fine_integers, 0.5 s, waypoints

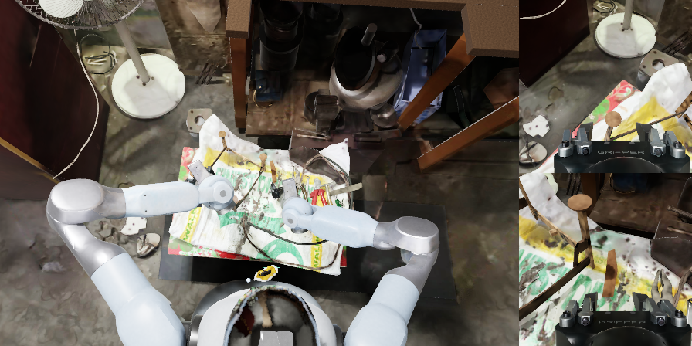R 530 -35 62, 59 18 -79, 30 -95 1, 47. L 491 261 208, 44 37 -82, 64 -77 0, 58. Camera 78 26 1432, 33 1 -94, 7 -100 1
53026,-3505,6233,-28562,-4383,-9839,4676,49066,26058,20833,-26479,-9584,-8352,5800

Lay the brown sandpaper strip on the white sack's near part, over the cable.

52967,-3018,4686,-28900,-3108,-9949,4600,49100,26085,20885,-26474,-9575,-8372,5762
